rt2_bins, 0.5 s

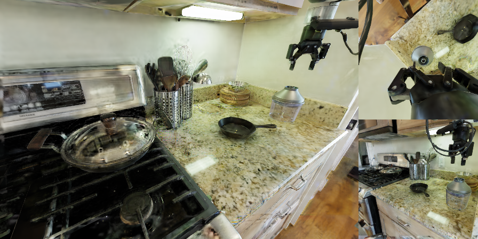R 541 -289 253, -1 -1 -100, 57 82 -2, 75. Camera 202 502 355, 78 -42 -46, -47 -88 -1

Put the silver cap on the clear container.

0 128 128 127 128 128 128 39
